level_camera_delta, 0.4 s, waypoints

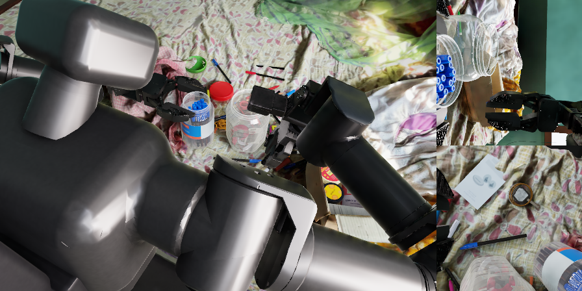R 123 707 493, -31 93 17, 22 -10 97, 17. L -48 695 651, 94 9 -32, -32 -1 -95, 73. Camera 860, 0 80 59, 100 0 0

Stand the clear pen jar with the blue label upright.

R500500499500500500501 L499510505494493498459
